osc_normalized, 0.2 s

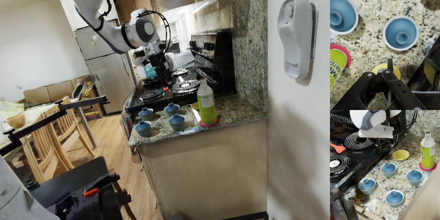R 596 362 165, 13 -2 -99, 10 99 0, 50. Camera 229 -386 393, 36 85 -38, 85 -47 -23

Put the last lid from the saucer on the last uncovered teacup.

[0.000, 0.000, 0.000, -0.004, 0.000, -0.001, -0.13]
